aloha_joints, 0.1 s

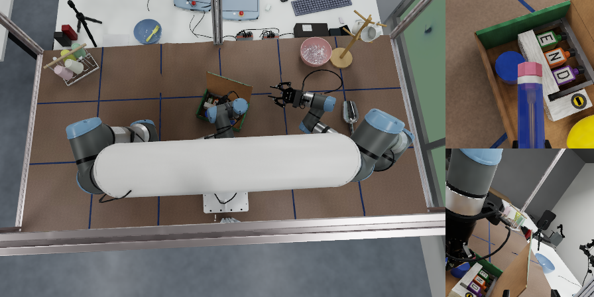R joints 46 -83 92 21 107 -6, 472 -266 300, 38 90 -21, 82 -22 54, 46. L joints -22 -150 -85 -71 -92 -120, 403 -30 120, 17 19 -97, 73 -69 0, 30. Camera -148 13 1628, 24 0 -97, -5 -100 -1
[-0.375, -2.618, -1.490, -1.240, -1.605, -2.100, 0.34, 0.810, -1.450, 1.610, 0.363, 1.875, -0.111, 0.52]

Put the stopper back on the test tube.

[-0.397, -2.717, -1.308, -1.244, -1.666, -2.421, 0.00, 0.811, -1.450, 1.611, 0.364, 1.876, -0.110, 0.53]
